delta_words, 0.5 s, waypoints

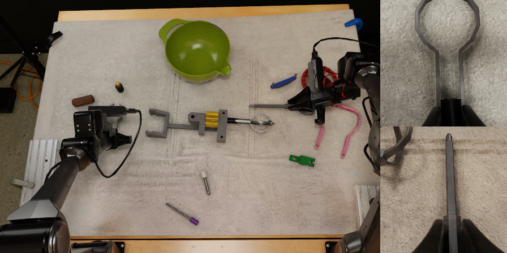R 224 949 435, -79 61 3, 4 0 100, 13. L -282 949 355, 1 89 46, 100 0 -3, 14. Camera 968, -6 93 37, 100 7 0

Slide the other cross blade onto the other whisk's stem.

R right 1 up 19 near 1 tipright 1 close 13 L right 2 up 47 cw 1 close 14
